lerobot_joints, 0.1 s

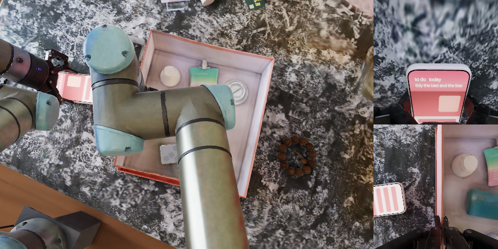R joints 121 -71 98 -118 -89 -159, 434 174 130, 0 2 -100, 19 -98 -2, 4. L joints 103 -75 133 -151 -116 85, 407 362 17, 14 -41 -90, 95 31 0, 78. Camera 305 -24 959, 15 7 -99, 42 -91 0
{"right_j1.pos": 120.9, "right_j2.pos": -70.6, "right_j3.pos": 97.9, "right_j4.pos": -118.3, "right_j5.pos": -88.8, "right_j6.pos": -158.9, "right_grip.pos": 5, "left_j1.pos": 103.5, "left_j2.pos": -74.7, "left_j3.pos": 133.3, "left_j4.pos": -151.0, "left_j5.pos": -116.1, "left_j6.pos": 85.3, "left_grip.pos": 89}

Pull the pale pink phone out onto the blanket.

{"right_j1.pos": 121.2, "right_j2.pos": -69.8, "right_j3.pos": 97.7, "right_j4.pos": -118.4, "right_j5.pos": -89.4, "right_j6.pos": -158.6, "right_grip.pos": 3, "left_j1.pos": 103.5, "left_j2.pos": -74.6, "left_j3.pos": 133.3, "left_j4.pos": -151.1, "left_j5.pos": -116.2, "left_j6.pos": 85.4, "left_grip.pos": 49}
